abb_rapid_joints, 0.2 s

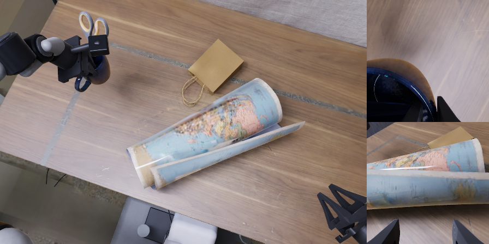R joints 43 48 77 -125 58 43 -83, 310 -374 244, 59 77 -26, 71 -64 -28, 38. L joints -59 78 -51 -114 34 42 -55, 441 253 232, 16 -36 -92, -90 -44 2, 10. Camera 169 -71 966, 28 8 -96, 29 -96 0
T_ROB_R: MoveAbsJ [42.7,48.1,76.5,-125.1,57.8,42.6,-82.6], vmax, fine, tool0;
T_ROB_R: g_MoveTo 38.5;
T_ROB_L: MoveAbsJ [-58.8,77.7,-51.4,-114.0,34.3,41.9,-55.0], vmax, fine, tool0;
T_ROB_L: g_MoveTo 10.3;

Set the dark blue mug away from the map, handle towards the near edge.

T_ROB_R: g_MoveTo 39.7;
T_ROB_L: MoveAbsJ [-55.0,77.4,-52.0,-111.3,34.9,41.1,-50.4], vmax, fine, tool0;
T_ROB_L: g_MoveTo 0.0;
